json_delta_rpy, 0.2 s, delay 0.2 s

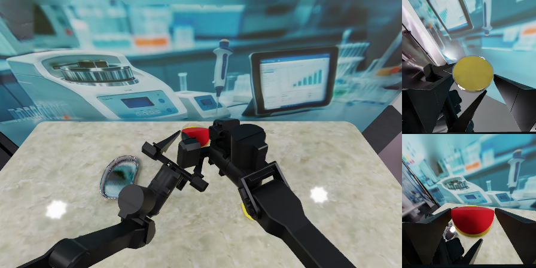R 376 -10 325, 83 53 -18, 48 -83 -27, 85. L 362 11 304, 73 -54 42, 46 84 28, 75. Camera 13 -18 701, 69 1 -72, 1 -100 0

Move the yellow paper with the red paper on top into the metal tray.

{"right": {"position": {"x": 0.0, "y": 0.9, "z": -0.5}, "rotation": {"roll": 0.0, "pitch": -0.3, "yaw": -0.2}, "grip": 1.00}, "left": {"grip": 0.79}}
